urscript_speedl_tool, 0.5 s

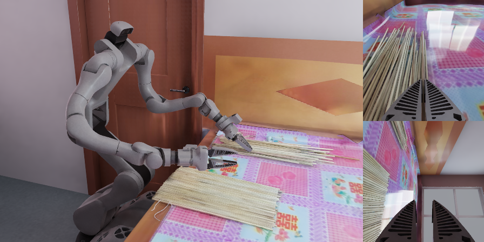R 221 639 1296, 100 3 4, 3 -100 0, 39. L 385 809 1755, 71 65 -28, -37 0 -93, 5. Base. Camera 847, 0 34 94, 100 0 0

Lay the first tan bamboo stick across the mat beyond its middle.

speedl(in_tool([0.031, -0.044, 0.023, 0.56, -0.18, 0.13]), a=5) # right
rq_move(169) # right
speedl(in_tool([0.097, 0.132, -0.053, -0.32, 0.04, 0.51]), a=5) # left
rq_move(255) # left
set_base([0.000, 0.000, 0.000])
